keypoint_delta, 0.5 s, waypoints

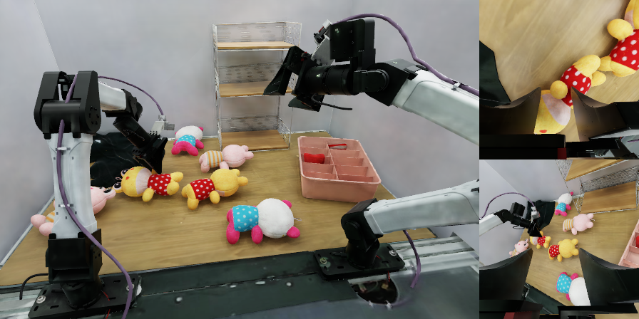R 103 183 631, -53 21 82, 79 47 39, 82. L -285 465 743, 47 86 20, 72 -25 -65, 52. Camera 533, 0 50 86, 100 0 0

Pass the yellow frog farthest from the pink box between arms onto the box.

R500500500 L502502499493503504499499497
